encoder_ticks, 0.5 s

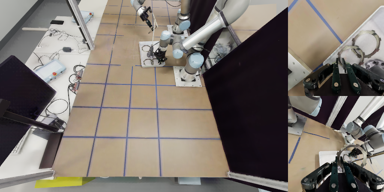R joints 92 -76 103 -70 -58 -195, 349 -84 197, -63 52 -57, 17 82 55, 13. L joints -95 -81 -150 -39 90 -56, 267 215 35, 0 0 -100, 78 -63 0, 18. Camera 454 1085 914, -2 -47 -88, -100 -1 3
3097,1181,3216,1256,1391,-174,13,970,1130,337,1609,3075,1412,18

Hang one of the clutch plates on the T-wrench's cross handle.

3022,1204,3121,1467,1486,-415,0,970,1130,337,1609,3075,1412,18
